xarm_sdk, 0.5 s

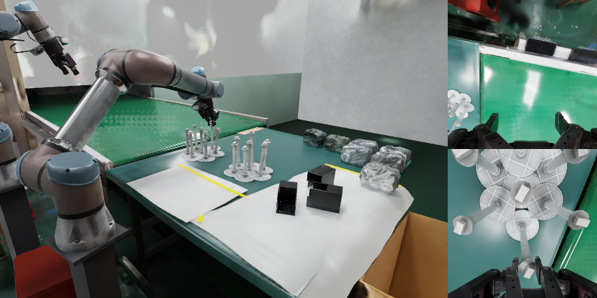R 869 -100 146, 37 0 -93, 0 100 0, 28. L 376 364 423, 47 1 -88, 0 100 1, 88. Camera -303 -982 489, 78 53 -32, 56 -83 0
right.set_servo_cartesian([869.4, -100.5, 146.2, 179.9, 21.7, -179.9])
right.set_gripper_position(270)
left.set_servo_cartesian([375.8, 363.6, 423.1, 179.4, 27.9, 180.0])
left.set_gripper_position(850)

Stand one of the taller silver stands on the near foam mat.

right.set_servo_cartesian([898.5, -121.5, 175.9, 179.9, 21.8, -179.9])
right.set_gripper_position(0)
